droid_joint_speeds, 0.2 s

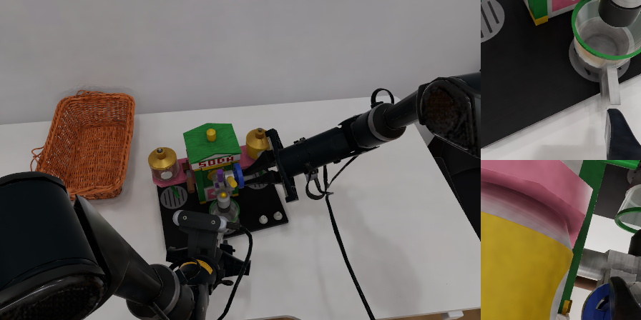R joints 8 136 -74 82 58 11, 387 -65 130, 4 85 -52, -93 -16 -34, 12. L joints -61 131 -46 -53 -42 8, 278 12 71, 67 -20 -71, -28 -96 0, 21. Camera 8 -5 695, 60 -7 -80, -11 -99 0

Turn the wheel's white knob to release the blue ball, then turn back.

[0.00, 0.00, 0.00, 0.00, 0.00, 0.00, 0.99, 0.00, 0.00, 0.00, 0.00, 0.00, 0.00, 0.78]
